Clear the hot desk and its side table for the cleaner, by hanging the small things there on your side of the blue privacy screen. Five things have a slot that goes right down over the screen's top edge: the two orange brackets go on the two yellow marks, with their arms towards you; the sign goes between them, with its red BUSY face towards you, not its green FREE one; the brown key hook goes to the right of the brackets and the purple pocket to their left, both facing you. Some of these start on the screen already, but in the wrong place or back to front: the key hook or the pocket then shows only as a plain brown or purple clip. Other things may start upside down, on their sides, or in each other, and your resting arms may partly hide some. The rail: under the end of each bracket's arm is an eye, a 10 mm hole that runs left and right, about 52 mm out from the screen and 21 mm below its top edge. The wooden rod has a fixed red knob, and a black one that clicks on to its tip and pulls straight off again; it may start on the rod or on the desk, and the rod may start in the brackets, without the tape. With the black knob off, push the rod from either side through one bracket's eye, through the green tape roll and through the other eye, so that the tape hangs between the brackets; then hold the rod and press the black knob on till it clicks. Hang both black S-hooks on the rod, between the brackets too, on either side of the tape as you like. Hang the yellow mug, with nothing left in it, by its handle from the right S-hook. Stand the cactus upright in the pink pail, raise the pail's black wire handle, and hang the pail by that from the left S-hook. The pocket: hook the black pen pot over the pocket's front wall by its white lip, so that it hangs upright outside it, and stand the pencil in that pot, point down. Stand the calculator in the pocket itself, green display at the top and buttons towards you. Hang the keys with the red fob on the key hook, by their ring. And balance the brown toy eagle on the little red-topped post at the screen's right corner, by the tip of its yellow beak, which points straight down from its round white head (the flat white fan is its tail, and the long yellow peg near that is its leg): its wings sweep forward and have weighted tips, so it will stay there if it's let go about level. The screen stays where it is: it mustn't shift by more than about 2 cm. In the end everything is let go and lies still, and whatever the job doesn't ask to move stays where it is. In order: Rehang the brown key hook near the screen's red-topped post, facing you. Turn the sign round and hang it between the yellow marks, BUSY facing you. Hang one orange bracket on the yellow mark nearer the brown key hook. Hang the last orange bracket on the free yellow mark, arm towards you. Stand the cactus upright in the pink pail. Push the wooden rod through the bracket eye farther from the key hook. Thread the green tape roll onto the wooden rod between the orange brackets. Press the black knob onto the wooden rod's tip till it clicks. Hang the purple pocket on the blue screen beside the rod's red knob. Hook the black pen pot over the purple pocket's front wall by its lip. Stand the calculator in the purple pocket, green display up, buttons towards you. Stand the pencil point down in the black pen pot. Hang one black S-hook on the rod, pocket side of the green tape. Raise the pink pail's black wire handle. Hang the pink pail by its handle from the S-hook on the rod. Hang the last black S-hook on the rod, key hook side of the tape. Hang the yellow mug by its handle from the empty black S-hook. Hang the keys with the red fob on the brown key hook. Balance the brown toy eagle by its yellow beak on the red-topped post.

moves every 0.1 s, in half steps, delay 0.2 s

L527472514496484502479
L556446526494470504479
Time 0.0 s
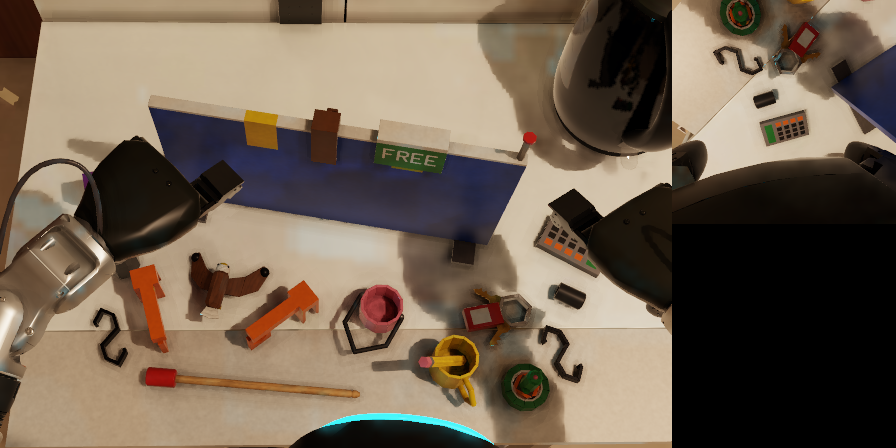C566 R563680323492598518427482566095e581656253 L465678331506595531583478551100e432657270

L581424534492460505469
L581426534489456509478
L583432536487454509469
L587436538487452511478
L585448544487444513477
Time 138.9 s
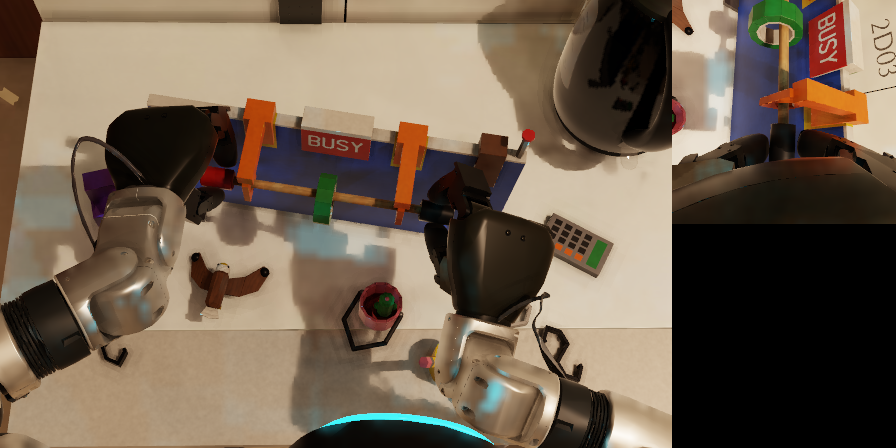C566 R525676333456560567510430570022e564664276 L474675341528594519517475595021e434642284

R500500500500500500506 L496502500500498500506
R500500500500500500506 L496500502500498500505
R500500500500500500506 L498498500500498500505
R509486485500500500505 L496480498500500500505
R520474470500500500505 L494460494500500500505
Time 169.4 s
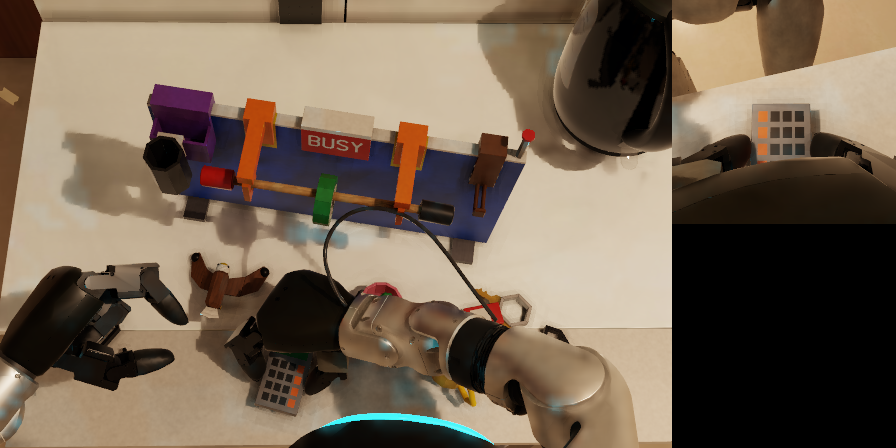C566 R490715304480584449403492525042e545660288 L466673303588547492529461587023e424636257

R504510500
R504506500
R502504498500498500520
R502504498500498500520
R504504500500498498513
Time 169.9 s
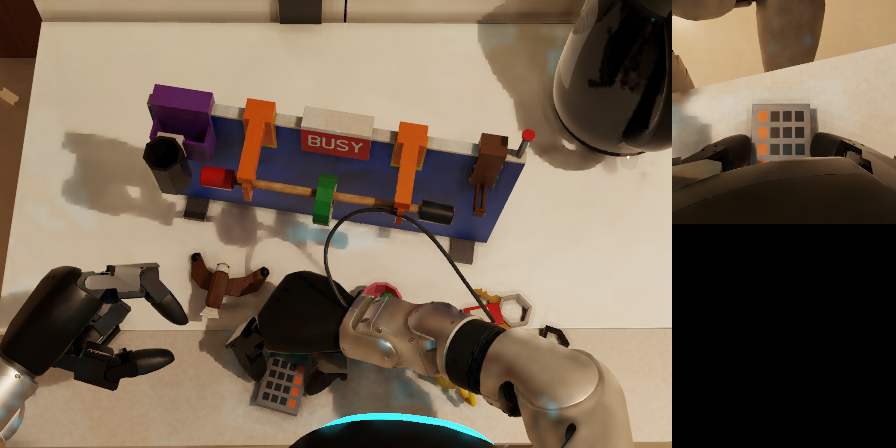C566 R490716304480584449403492525043e544660287 L466673303588547492529461587023e424636257

R504502500500500498510
R504502500500500498508
R502502498500500498507
R502502498500498498506
R502502498500498498506
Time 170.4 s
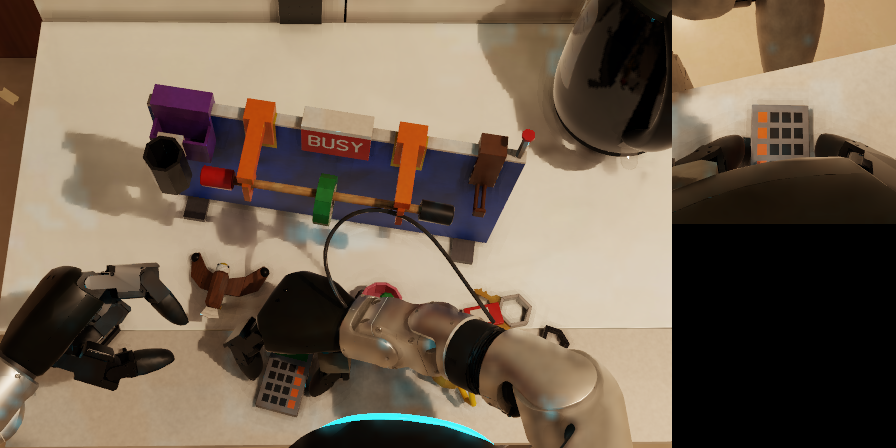C566 R490716304480584450403491525051e544660287 L466673303588547492529461587023e424636257

R502482498500500498506
R502462500500500498506
R500444500499510510500
R492432499496520522500
R514428495494534533492 L514520495509518511512
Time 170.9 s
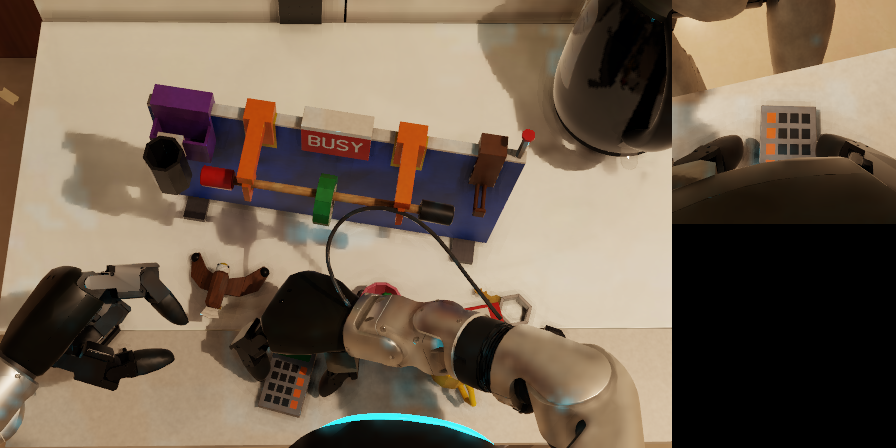C566 R492714304483585450403495524052e548658288 L466673303588547492529461587023e424637257

R529422490493544541491 L527540490516536523512
R555426490493548543488 L541564485523556538520
R555424482495540542490 L545576485527562546517
R575426488497540540486 L549586490528568550524
R583426486497540540490 L552590496528568552520
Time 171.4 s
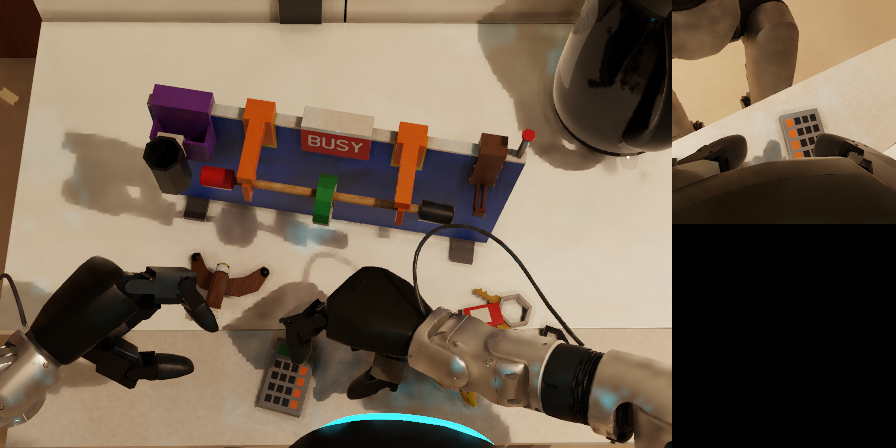C566 R504701302450575457419477554044e567653279 L473680303575561476558456569034e426646262

R591422481497540542491 L549586508528568552520
R601422484497542542495 L547586511528568550515
R605420480497540544500 L536578519526562548512
R609422482497540544500 L526572520523556544509
R615424487499544542500 L517564519521552541507
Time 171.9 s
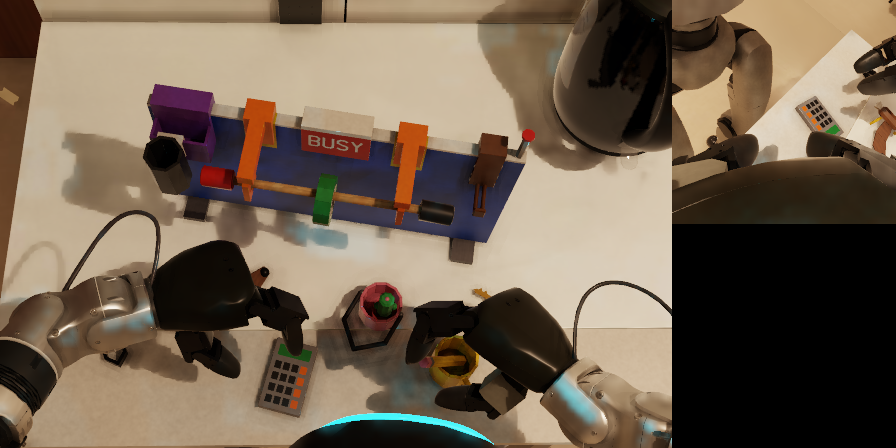C566 R526690298424560473445465576034e582643262 L486695305538586465592469524050e435658275

R612426490499544540500 L512558523521548537506
R590438493499538534500 L506552522518544533506
R570452499500530528500 L500548522516540531506
R540472503501520516500 L493530515512526521505
R524486504501512508500 L490518503505514512505
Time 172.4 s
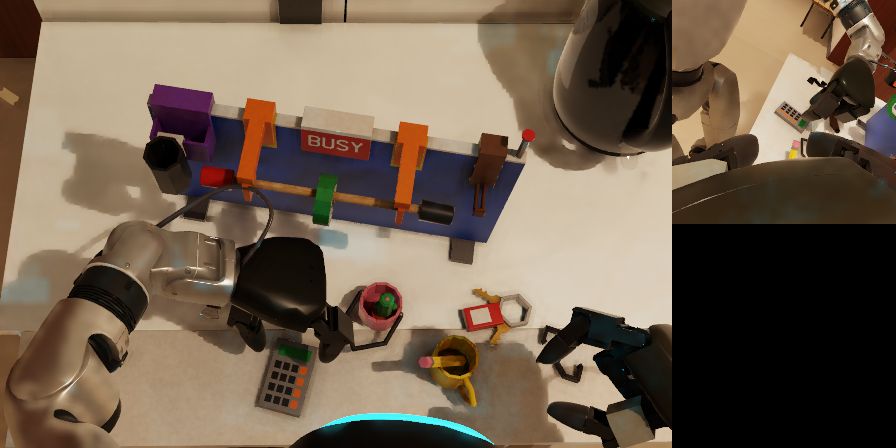C566 R549675294406535497481457588034e585633250 L492708311499597474598495481053e450659290

R512494503500508502500 L494504500502504504505
R510498503500506500500 L502496502502502500505
R510500503500506500500 L504496504502502500505
R510500503500506500500 L506494504502502498505
R508498503 L504496504502500498505
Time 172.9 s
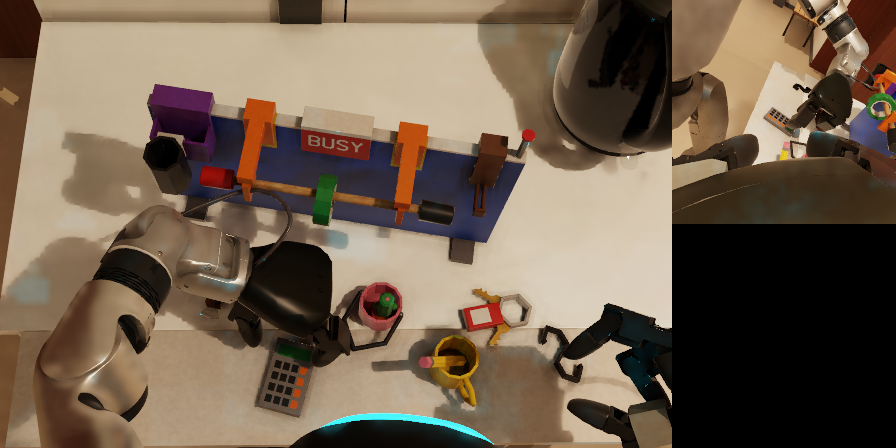C566 R551674294405532500485456589034e585632249 L490710311493597476597501476053e455658293

R504498502 L504496502502500500505
L504498502500500500505
L502498502500500500505
L500500500500500500505
L500500498500500500505
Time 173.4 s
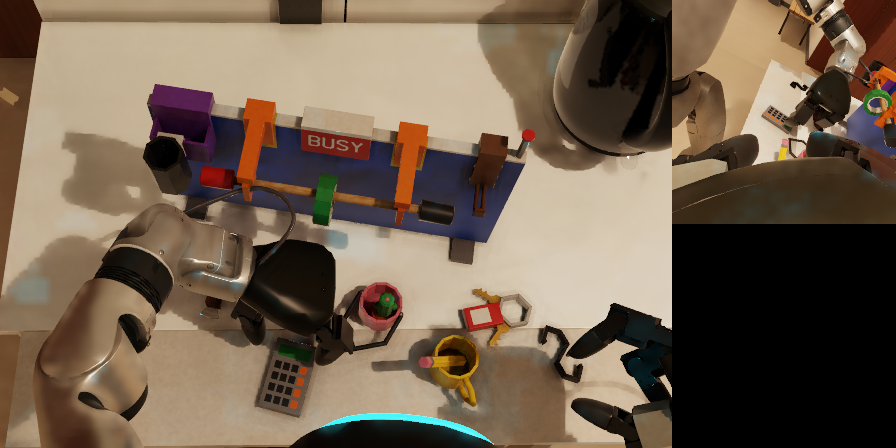C566 R552674294405532502487456589034e585632248 L491709312493597476597501476053e455658293

L498500500500500500505
L498502500500500500505
L498500500500500500505
L498500500500500502505
L500500500500500500505
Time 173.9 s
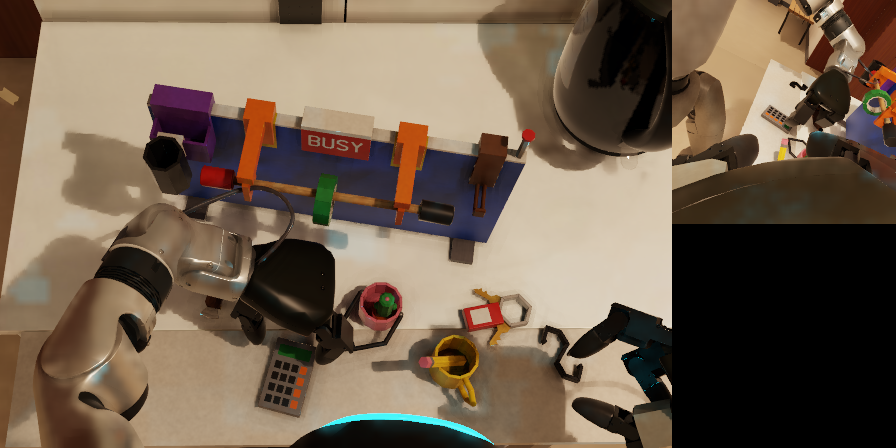C566 R552674294405532502487456589034e585632248 L491709312494597476597501476053e455658293

L500500500500500500505
L502498500500500498505
L500500500500500500505
L500500500500500500505
L502516500
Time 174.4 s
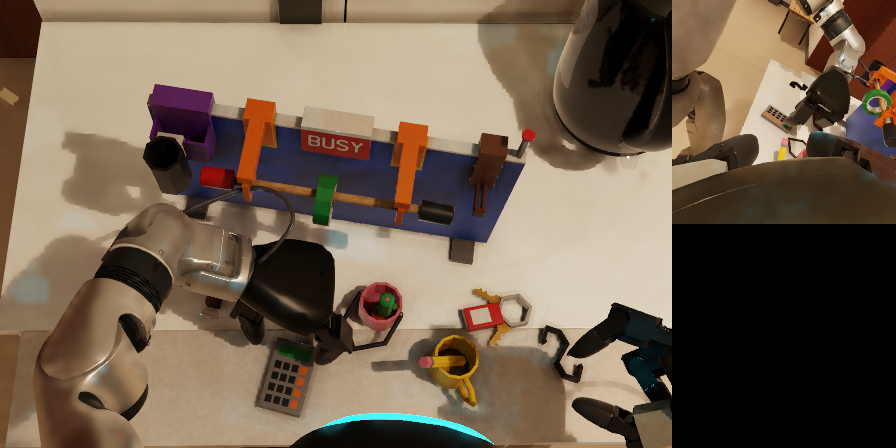C566 R552674294405532502487456589034e585632248 L490710312493597476597501475053e456658293

L504534500500502498500
L496544500500502502496
L494542500
L490528501500500506477
L490516501502500506478
L492506501502500504485
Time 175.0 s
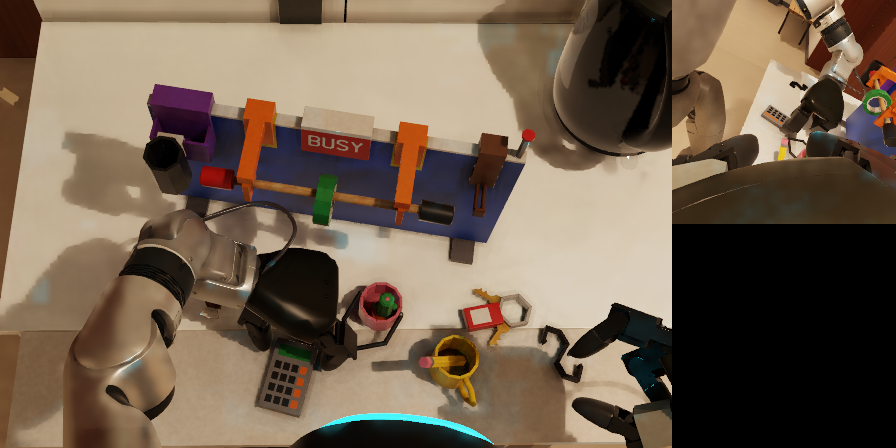C566 R552674294405532502487456589034e585632248 L492716311495597476597498475049e461659294

L496506498500502502492
L498506500500500502492
L494506498500500504492
L496484494506500502490
L495464492510498499490
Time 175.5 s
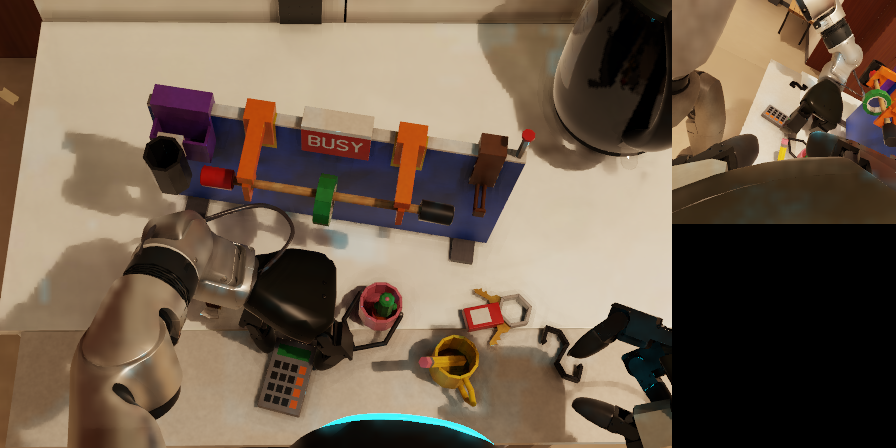C566 R552674294405532502487456589034e585632248 L491716312495597477597499474042e459659293

L501440490523498490490
L510422495533496482490
L502402502544494477490
L502386506550494474490
L490364521560494471490
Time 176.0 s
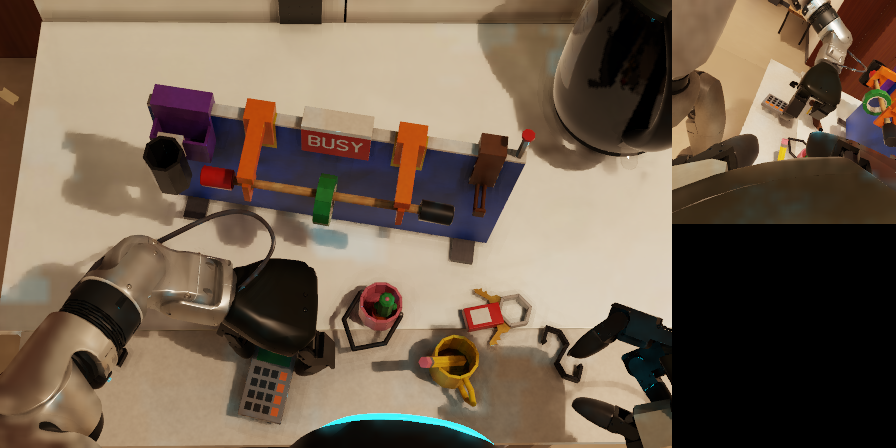C566 R552674294405532502487456589034e585632248 L486707308496600491597502478042e443658284

L478352528564494471490
L469344544566494469490
L466346551566494469490
L459352567568492471490e475456462
L450360578570490473490e486472471
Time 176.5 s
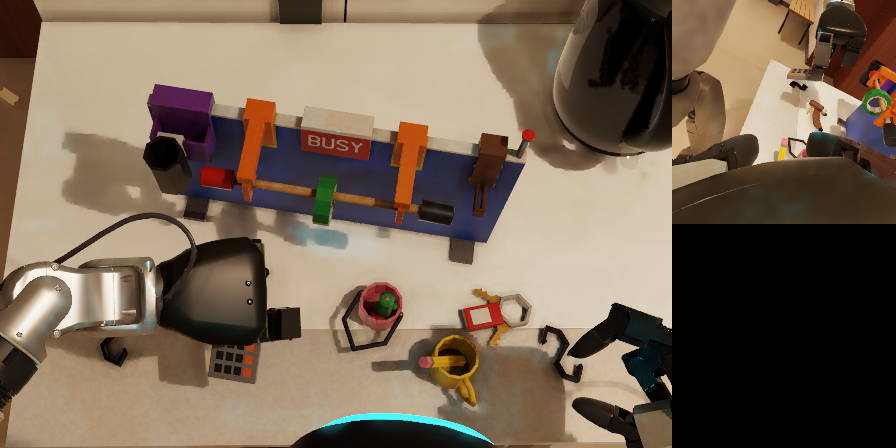C566 R552674294405532502487456589034e585632248 L479682313509595530599496483042e429648272

L444374588570490475490
L437386595570488477490
L446416586561488481490
L457440573551488484490
L470462552539492489490
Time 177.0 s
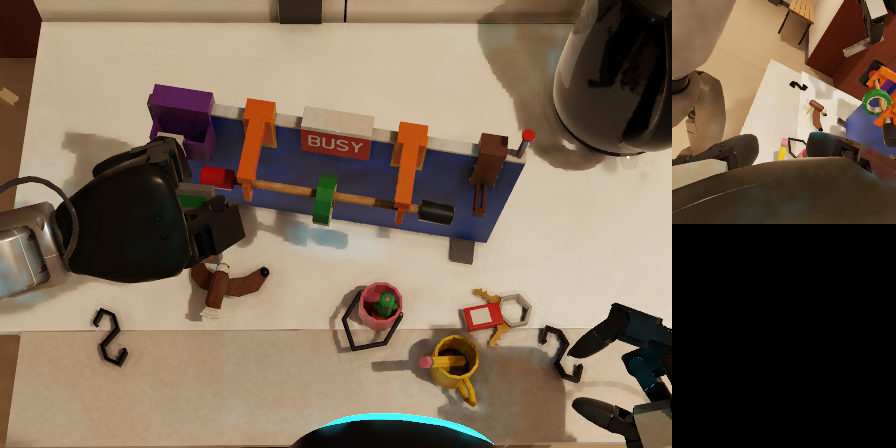C566 R552674294405532502487456589034e585632248 L468656331522564573598484485042e426644269

L475472542531492492490
L481480536526494494490
L484484533524494494490
L486490529522496494490
L488492525520496495490
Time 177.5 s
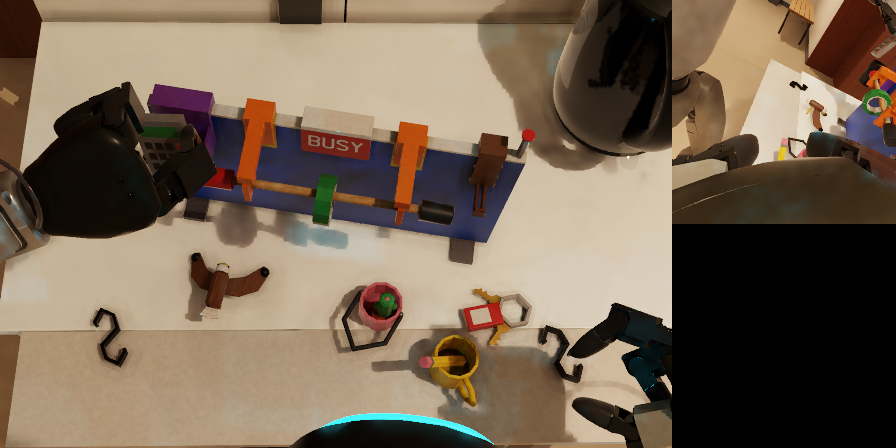C566 R552674294405532502487456589034e585632248 L464652340522546586597480486042e428648272

L490492521518496495490
L491492519518496497490
L491492517516498497490
L493494517516498497490
L493496517516498497490
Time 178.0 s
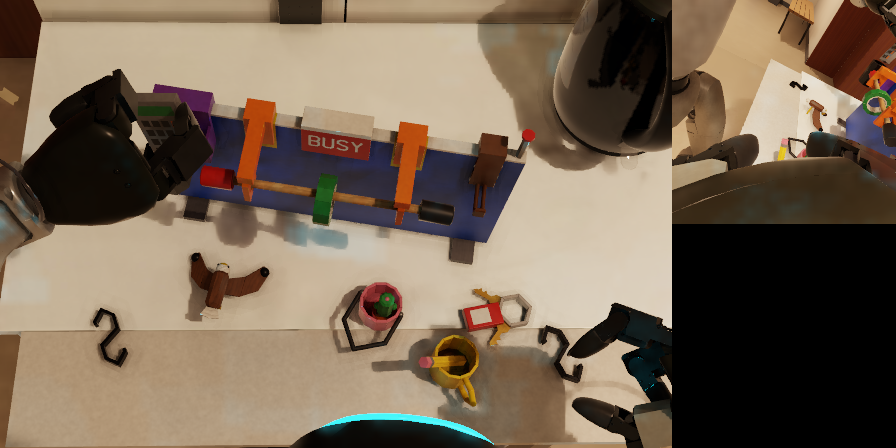C566 R552674294405532502487456589034e585632248 L463652344521537591597478486042e430651274

L495498516516498497490
L495498516516498497490
L495498514516498497490
L495498512514498497490
L497500512514498497490
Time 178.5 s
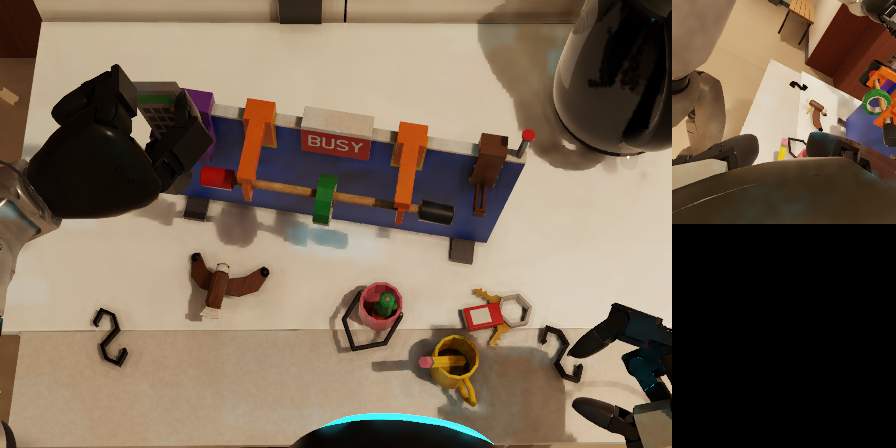C566 R552674294405532502487456589034e585632248 L462654348521527594596476485042e433654276

L497500512514498497490
L499500510514498499490
L496496506510500499490e500494504
L498494502506500500490e496490502
L498490502
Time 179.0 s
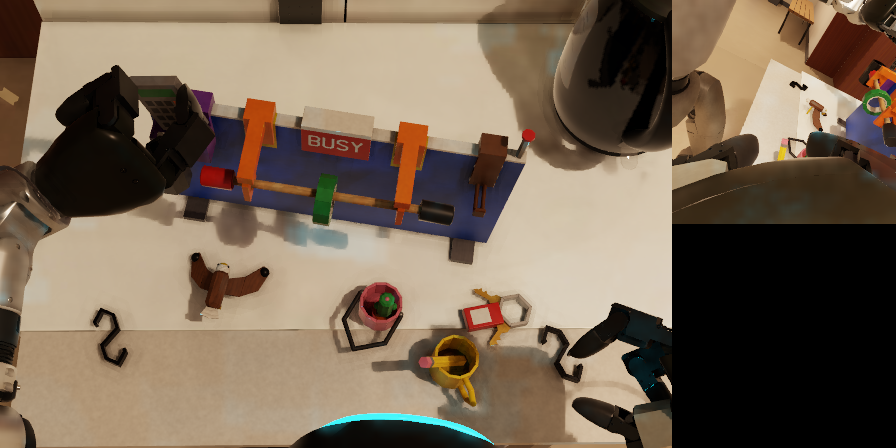C566 R552674294405532502487456589034e585632248 L462656350520520596596476485042e434656277

L500488500
L498488500
L498488500
L498488500
L498490500
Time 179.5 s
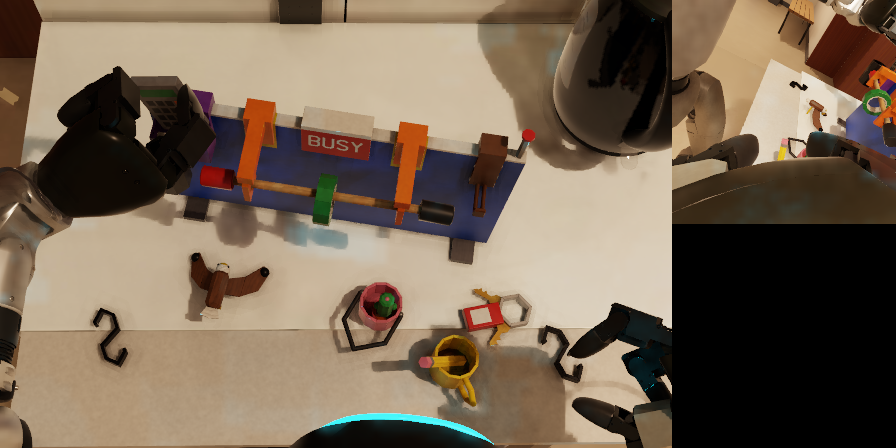C566 R552674294405532502487456589034e585632248 L462656350520520596596476485042e434655277

L498492500
L500496500
hold
hold
hold
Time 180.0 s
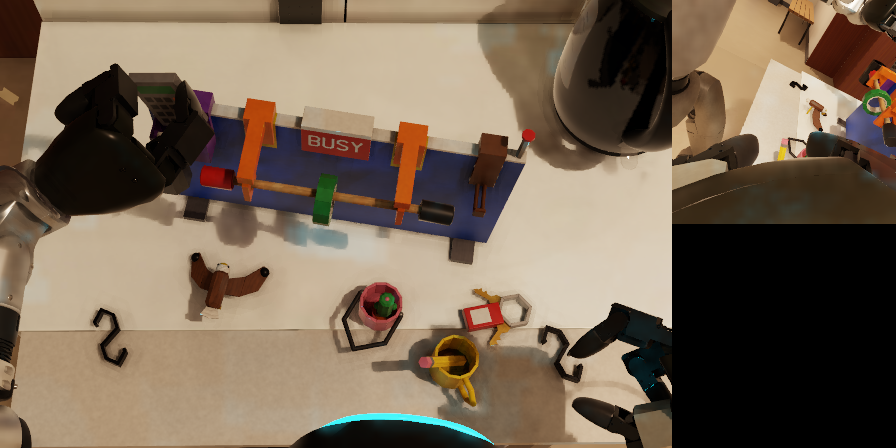C566 R552674294405532502487456589034e585632248 L462655350520519596596476485042e434655277

hold
L498498494504498504490
L497496488510498505490
L497498492508498503490
hold
L498508504
L501514508
L501520510
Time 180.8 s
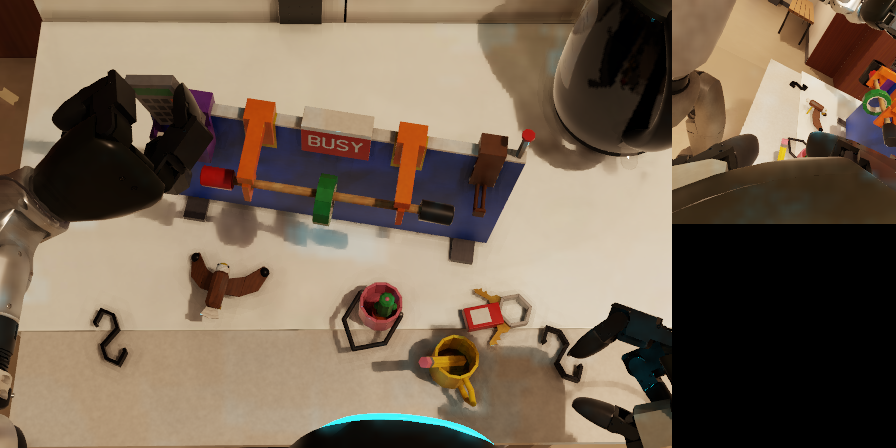C566 R552674294405532502487456589034e585632248 L462654349519515597596477484042e434655276

L500524506
L496524502e498494502
L494522502e496492502
L492518501498498502490
L494520500498498504490
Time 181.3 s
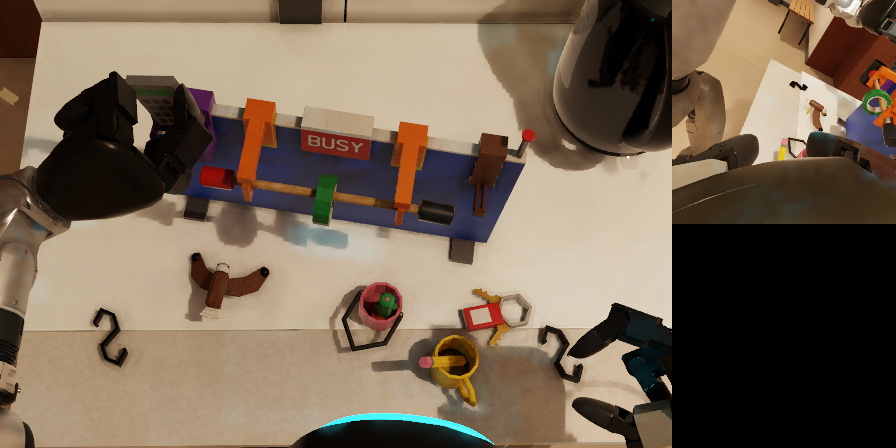C566 R552674294405532502487456589034e585632248 L461656350519514597596478484042e434656277

L498520500499500510490
L502524500499500514490
L508524499499500518490
L510522499499498518490
L508518497499498514490
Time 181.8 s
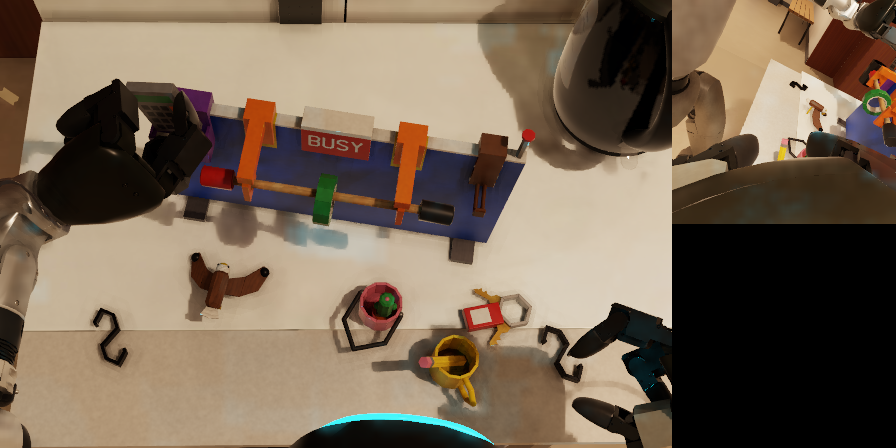C566 R552674294405532502487456589034e585632248 L461659350519514597597482484042e434655277

L508518497499500514490
L508520497497500516490e494484500
L506518498497500514490e492482501
L506516498499498512490
L510522497497498510490
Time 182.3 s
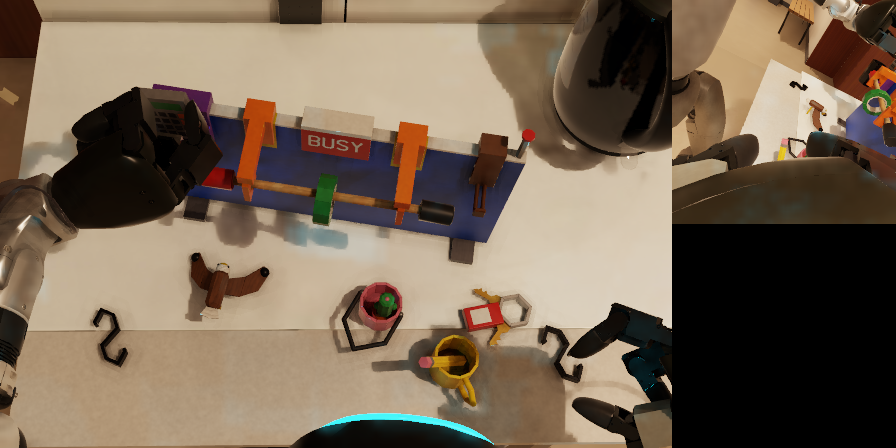C566 R552674294405532502487456589034e585632248 L463661350517515597598494484042e434654277

L508514497499500510490
L504512498499500508490
L502510500
L500508500
L500508500
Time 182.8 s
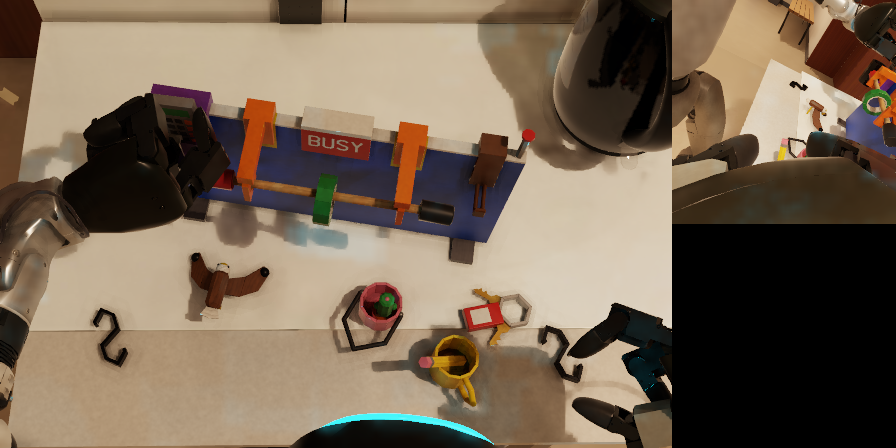C566 R552674294405532502487456589034e585632248 L464663350516516597599498484042e433653277

L500508500
L498506500
L498504500
hold
hold
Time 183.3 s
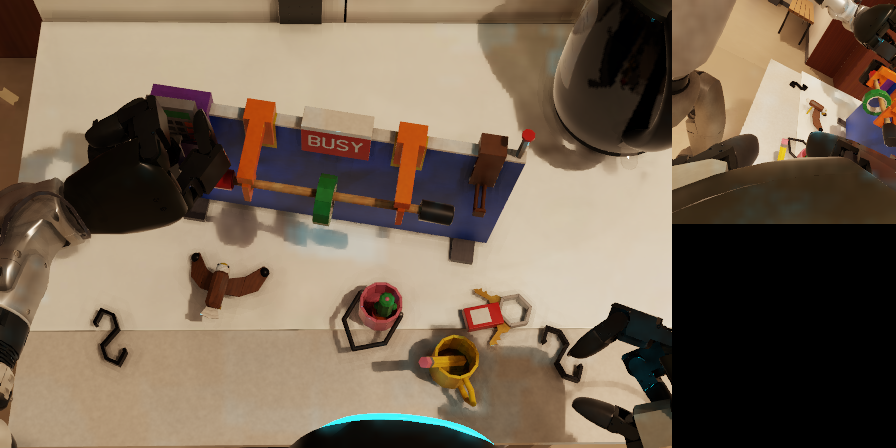C566 R552674294405532502487456589034e585632248 L464663350515517597599499485042e433653277

hold
L500502500500500500521
L500500500500500500521
L500500500500500500513
L500500500500500500510
L500500500500500500508
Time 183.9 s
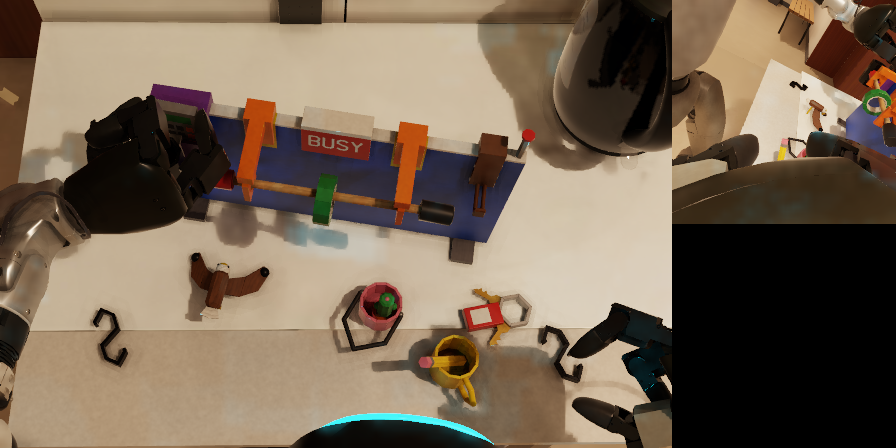C566 R552674294405532502487456589033e585632248 L464663350515517597599499485047e433653277

L500500500500500500506
L500500500500500500506
L500500500500500500506
L499488482500500500505
L495476464500500500505
L506470447487506493496
L520466444477510484500
